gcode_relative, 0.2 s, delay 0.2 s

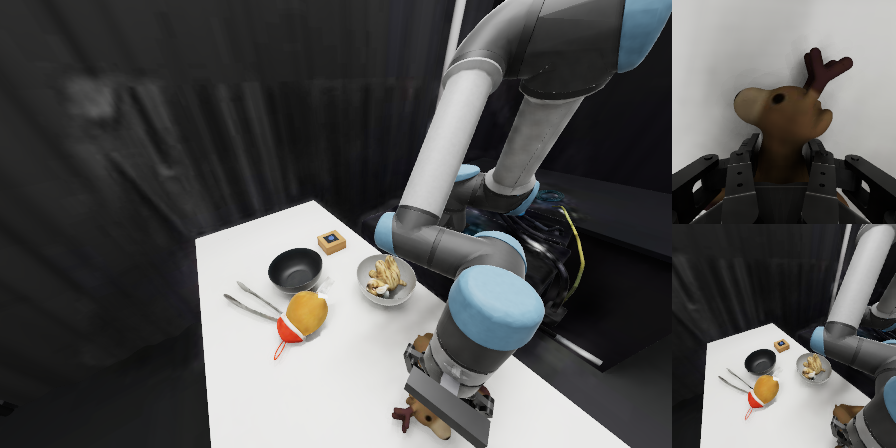R 495 327 45, 0 0 -100, 33 -94 0, 38. Camera 698 354 524, -40 -72 -56, -85 52 -6

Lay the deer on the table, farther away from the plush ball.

G91 G1 X-0.9 Y-0.2 Z-2.0 A0.0 B0.0 C0.0 S0.3
